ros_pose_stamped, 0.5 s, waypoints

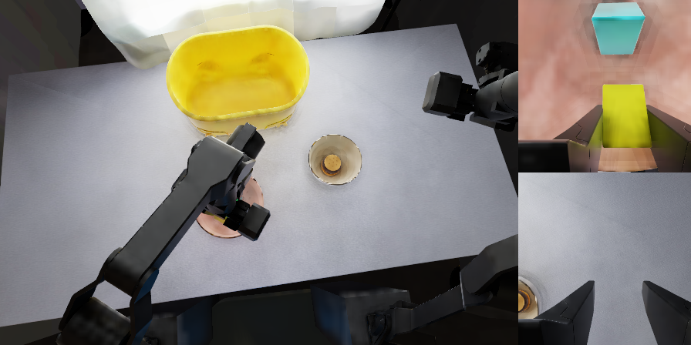R 375 -387 222, 23 -9 -97, -35 -94 1, 33. L 264 65 70, -16 11 -98, -57 -82 0, 23. Camera 157 -4 757, 27 -3 -96, -10 -99 0
right_pose: {position: {x: 0.3746, y: -0.3870, z: 0.2224}, orientation: {x: 0.977, y: -0.174, z: 0.121, w: 0.025}}
right_gripper: {position: 0.0328}
left_pose: {position: {x: 0.2639, y: 0.0655, z: 0.0698}, orientation: {x: -0.950, y: 0.297, z: 0.092, w: 0.028}}
left_gripper: {position: 0.0227}

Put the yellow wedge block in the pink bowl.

right_pose: {position: {x: 0.3746, y: -0.3868, z: 0.2225}, orientation: {x: 0.977, y: -0.174, z: 0.121, w: 0.025}}
right_gripper: {position: 0.0330}
left_pose: {position: {x: 0.2646, y: 0.0646, z: 0.0422}, orientation: {x: -0.950, y: 0.298, z: 0.093, w: 0.027}}
left_gripper: {position: 0.0128}
